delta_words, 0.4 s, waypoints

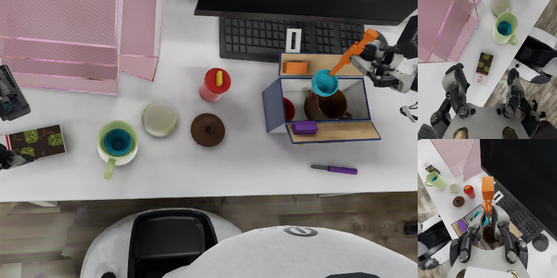R 434 584 312, -70 52 48, 56 0 83, 12. L -169 659 141, 49 82 31, 54 0 -84, 88. Camera 851, 23 95 22, 97 -24 0

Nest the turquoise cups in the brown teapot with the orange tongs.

R right 48 down 9 near 2 cw 5 close 12 L right 0 tipaway 0 open 1
